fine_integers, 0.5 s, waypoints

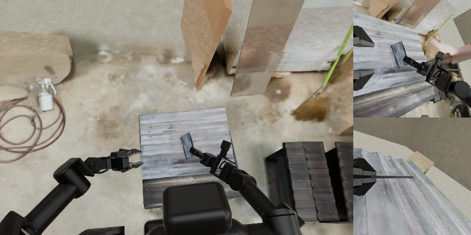R 416 -64 71, 65 67 -36, 11 -54 -83, 5. L 356 190 260, 22 -75 -63, -94 0 -34, 38. Camera 59 34 1376, 39 -2 -92, -10 -100 -2
41607,-6411,7064,-20034,2981,-8073,507,35639,18961,26002,16564,-19448,11211,3767

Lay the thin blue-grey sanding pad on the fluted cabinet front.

41986,-6648,6264,-20064,3105,-8166,0,35538,18965,26101,16558,-19448,11214,3796
